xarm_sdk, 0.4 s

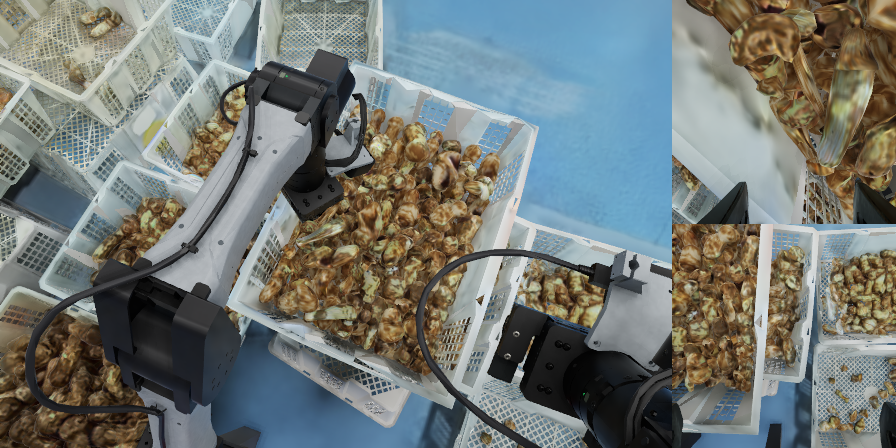R 272 -191 687, 47 0 -88, -1 -100 0, 98. L 398 130 522, 0 2 -100, -61 -79 -2, 51. Camera 160 3 1119, 34 11 -93, 33 -94 1
right.set_servo_cartesian([272.5, -191.1, 686.6, -180.0, -27.8, -0.5])
right.set_gripper_position(850)
left.set_servo_cartesian([398.0, 129.6, 522.0, -178.8, 0.7, -37.6])
left.set_gripper_position(441)

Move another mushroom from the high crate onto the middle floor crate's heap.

right.set_servo_cartesian([272.5, -191.1, 686.7, -180.0, -27.8, -0.5])
left.set_servo_cartesian([396.2, 93.3, 531.1, -179.5, -0.9, -40.8])
left.set_gripper_position(446)
